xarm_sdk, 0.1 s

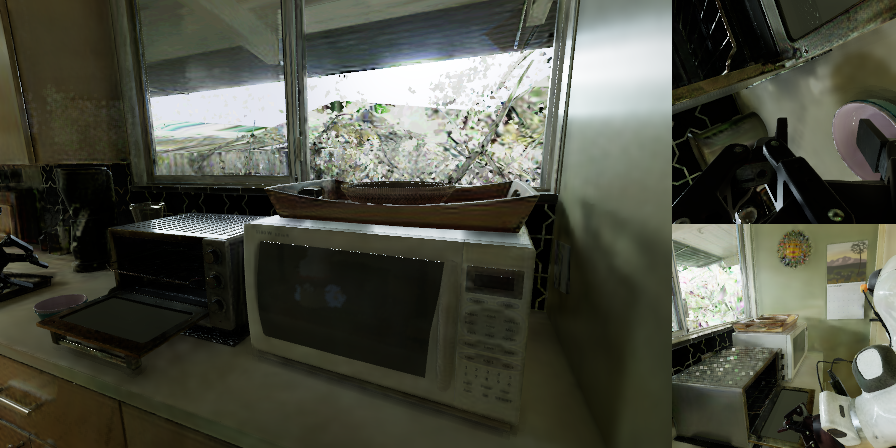R 339 451 162, 80 -12 -59, -53 30 -79, 55. Camera 33 -579 428, 85 48 -19, 49 -87 -2
arm.set_servo_cartesian([338.7, 451.3, 162.0, -126.5, 10.0, -105.9])
arm.set_gripper_position(530)

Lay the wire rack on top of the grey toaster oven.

arm.set_servo_cartesian([345.0, 405.5, 164.0, -114.6, 5.6, -109.2])
arm.set_gripper_position(532)
